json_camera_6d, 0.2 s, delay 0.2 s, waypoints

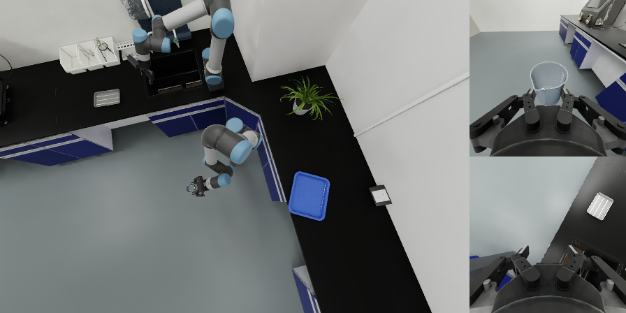R -596 -531 1225, -26 47 84, -69 -70 18, 85. L -286 218 1230, -81 28 53, -18 -96 23, 54. Camera 1468, 0 -24 -97
{"right": {"position": [-0.596, -0.531, 1.225], "rotation": [-0.676, 0.532, -0.510, -0.688, -0.704, 0.177], "gripper": 0.085}, "left": {"position": [-0.286, 0.218, 1.230], "rotation": [-0.565, -0.089, -0.820, -0.179, -0.957, 0.227], "gripper": 0.054}}

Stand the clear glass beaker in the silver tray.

{"right": {"position": [-0.621, -0.474, 1.226], "rotation": [-0.364, 0.662, -0.655, -0.911, -0.400, 0.102], "gripper": 0.085}, "left": {"position": [-0.390, 0.132, 1.243], "rotation": [-0.568, -0.270, -0.777, 0.137, -0.962, 0.235], "gripper": 0.014}}
